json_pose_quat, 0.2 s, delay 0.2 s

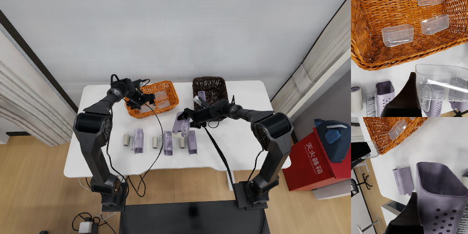R 310 -13 174, 12 69 -71, -19 -69 -70, 66. L 401 176 182, 19 -33 -93, 8 -94 35, 72. Camera -148 47 1014, 50 -2 -87, -1 -100 1
{"right": {"position": [0.310, -0.013, 0.174], "rotation": [0.380, -0.918, 0.110, -0.021], "gripper": 0.066}, "left": {"position": [0.401, 0.176, 0.182], "rotation": [0.171, 0.980, 0.055, 0.088], "gripper": 0.072}}

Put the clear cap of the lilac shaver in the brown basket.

{"right": {"gripper": 0.025}, "left": {"position": [0.459, 0.201, 0.171], "rotation": [0.111, 0.983, 0.098, 0.110], "gripper": 0.031}}
